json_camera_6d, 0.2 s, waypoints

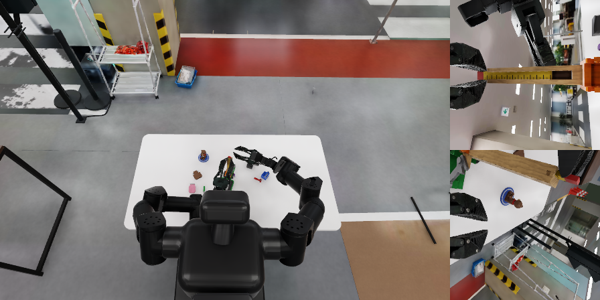R 62 7 1496, -79 -28 55, 36 -93 4, 17. L 22 49 1347, 31 -91 28, -95 -27 16, 15. Camera 1384, 1 -54 -84
{"right": {"position": [0.062, 0.007, 1.496], "rotation": [-0.499, -0.234, -0.835, 0.362, -0.931, 0.045], "gripper": 0.017}, "left": {"position": [0.022, 0.049, 1.347], "rotation": [0.066, 0.318, 0.946, -0.950, -0.270, 0.157], "gripper": 0.015}}

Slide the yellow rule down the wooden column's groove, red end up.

{"right": {"position": [0.062, 0.007, 1.496], "rotation": [-0.499, -0.233, -0.835, 0.361, -0.932, 0.044], "gripper": 0.016}, "left": {"position": [0.022, 0.048, 1.348], "rotation": [0.070, 0.323, 0.944, -0.950, -0.267, 0.161], "gripper": 0.028}}
